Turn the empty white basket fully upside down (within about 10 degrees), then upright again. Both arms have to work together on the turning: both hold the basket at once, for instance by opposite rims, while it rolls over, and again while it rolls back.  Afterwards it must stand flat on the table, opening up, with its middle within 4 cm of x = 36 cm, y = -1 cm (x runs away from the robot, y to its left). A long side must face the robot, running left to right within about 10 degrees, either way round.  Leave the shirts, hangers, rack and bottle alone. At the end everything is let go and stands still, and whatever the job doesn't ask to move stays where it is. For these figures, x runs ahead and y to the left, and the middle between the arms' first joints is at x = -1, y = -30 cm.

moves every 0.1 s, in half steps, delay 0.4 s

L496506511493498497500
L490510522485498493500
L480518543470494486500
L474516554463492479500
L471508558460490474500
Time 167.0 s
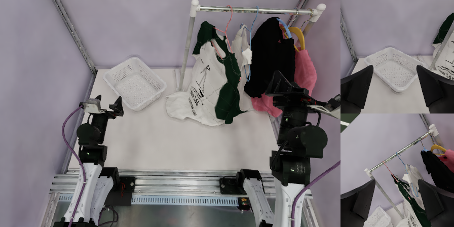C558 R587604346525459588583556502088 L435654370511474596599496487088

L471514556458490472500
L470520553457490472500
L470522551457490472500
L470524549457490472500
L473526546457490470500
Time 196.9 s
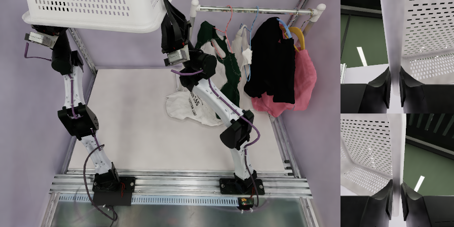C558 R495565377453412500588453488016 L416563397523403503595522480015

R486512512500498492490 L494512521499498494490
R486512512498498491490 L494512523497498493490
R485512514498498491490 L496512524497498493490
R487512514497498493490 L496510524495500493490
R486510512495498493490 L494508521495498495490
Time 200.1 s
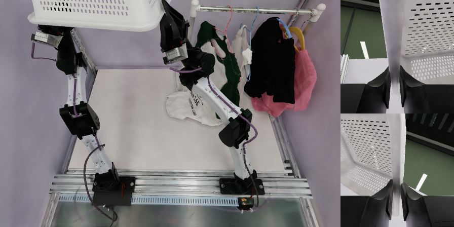C558 R493569384451413506586450492016 L414568404517402511597515479016

R508522520451494513490 L506544489458500517490
R509528516451496513490 L505548483461500515490
R510530514451496511490 L506550479461502515490
R511532506453498510490 L507552475461504513490
R512530502453498510490 L507550471463504511490
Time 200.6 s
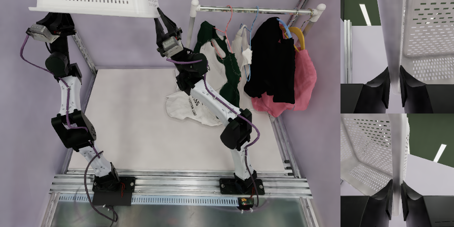C558 R489581397452419534587454516016 L409580413518415549598510481018

R513534498455500510490 L508550467464506509490
R513534496456500508490 L509550463464506509490
R511538494456502506490 L512548459466508508490
R514538492456502506490 L512546459466510506490
R516538489458504504490 L514544458469510504490
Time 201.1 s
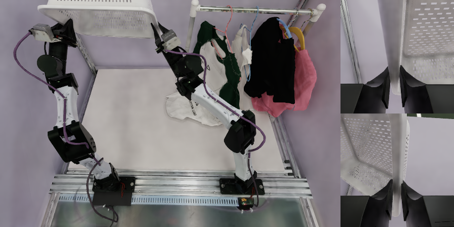C558 R486596405451436559587467536016 L405598416517441579598506484018

R517540487460506505490 L518540461471512505490
R519538485461506503490 L518538459471512503490
R519536485463508503490 L518534461473514501490
R519536483465508502490 L520532461475514501490
R521534484465510502490 L519526463476514500490
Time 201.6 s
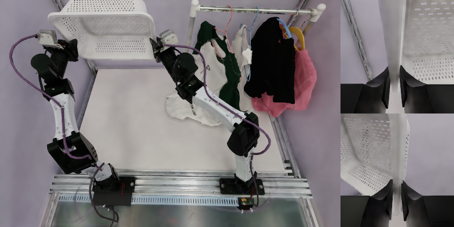C558 R482614408449461577585485550016 L401619414513475596599502487018

R522530482467510502490 L521520465478514500490
R522526482469510500490 L520512467480516498490
R525492484487510502490 L522474478496516499490
R521490486487510502490 L517474483498514498490
R517492487486508501490 L514482490497514495490
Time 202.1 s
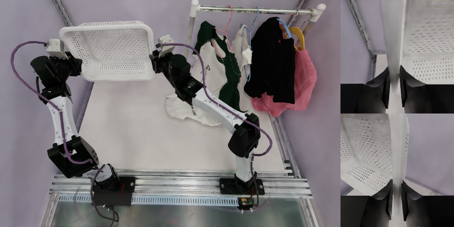C558 R480634408447492584584503554016 L398641409510511599599496490018

R512480488493508503490 L511474498503512494490
R506490489489506502490 L506486503497510493490
R501502492485506503490 L499500508493508493490
R500490498491504504490 L497490516499508494490
R497498495487504504490 L495504515495506493490
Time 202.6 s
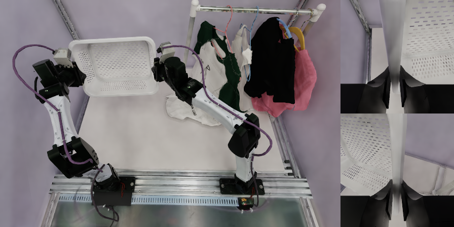C558 R481650405449517584586516549016 L399655401512537592599494490016

R495502495485502505490 L493512515491506492490
R494482497495502507490 L492496523500504492490
R493490497491502506490 L492506523496504491490
R490496498487502506490 L490516522492502490490
R491480504495502507490 L491500529500502490490
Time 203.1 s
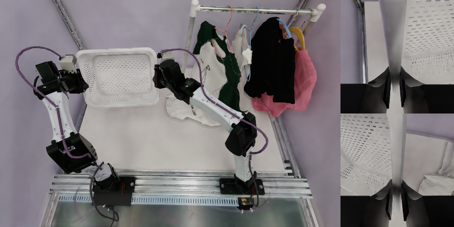C558 R481662402452536580587525542016 L399665396514555582599491489015

R491492506491502506490 L490512531494502491490
R491498504488502508490 L491522527490502490490
R493480513497502507490 L491508535500500490490
R493492513493504507490 L492522533494500489490
R495500513488504508490 L494532531490498490490
